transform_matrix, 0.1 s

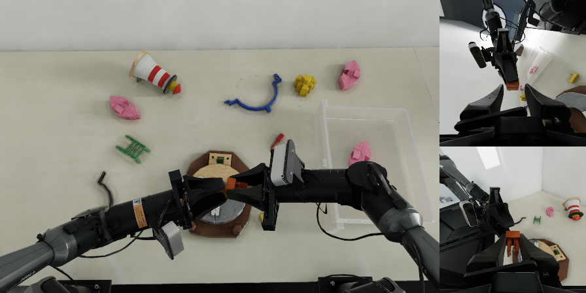R 196 -41 247, 10 94 -34, 94 -20 -28, 26. L 187 -8 242, 30 -95 -5, -30 -4 -95, 40. Camera 9 -10 834, 42 -1 -91, -1 -100 0
right matrix: 0.328 0.939 0.102 0.196 0.290 -0.203 0.935 -0.041 0.899 -0.277 -0.339 0.247; gripper: 0.026
left matrix: -0.906 -0.300 0.297 0.187 -0.299 -0.041 -0.953 -0.008 0.298 -0.953 -0.053 0.242; gripper: 0.040

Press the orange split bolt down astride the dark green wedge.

right matrix: 0.326 0.940 0.101 0.195 0.290 -0.201 0.936 -0.041 0.900 -0.276 -0.338 0.247; gripper: 0.014
left matrix: -0.906 -0.291 0.306 0.193 -0.308 -0.040 -0.950 -0.014 0.289 -0.956 -0.053 0.244
